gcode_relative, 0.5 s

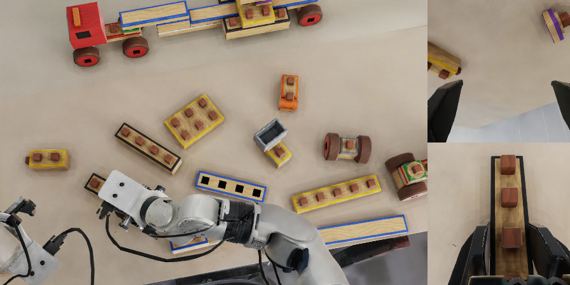R 278 157 27, 39 55 -74, 83 -56 3, 31. L 234 328 112, 31 24 -92, -66 75 -3, 80. Camera 70 17 929, 31 -3 -95, -10 -100 0

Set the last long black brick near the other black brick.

T1 G91 G1 X0.5 Y0.3 Z-3.7 A0.2 B-0.2 C0.0 S0.0
T2 G91 G1 X0.0 Y0.0 Z0.0 A0.0 B0.0 C0.0 S79.6
